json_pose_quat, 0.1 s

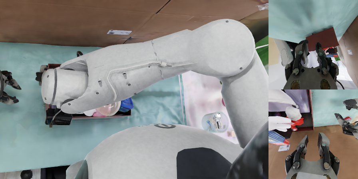R 301 138 184, 30 6 -95, 6 99 8, 32. L 267 241 108, -12 -54 -83, 90 -41 15, 23. Camera 127 209 972, 15 -38 -91, -7 -92 37
{"right": {"position": [0.301, 0.138, 0.184], "rotation": [0.150, 0.037, 0.987, 0.034], "gripper": 0.032}, "left": {"position": [0.267, 0.241, 0.108], "rotation": [0.211, 0.816, 0.499, -0.200], "gripper": 0.023}}

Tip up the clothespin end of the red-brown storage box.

{"right": {"position": [0.302, 0.145, 0.167], "rotation": [0.170, 0.012, 0.985, 0.021]}, "left": {"position": [0.270, 0.242, 0.103], "rotation": [0.189, 0.788, 0.548, -0.209], "gripper": 0.024}}
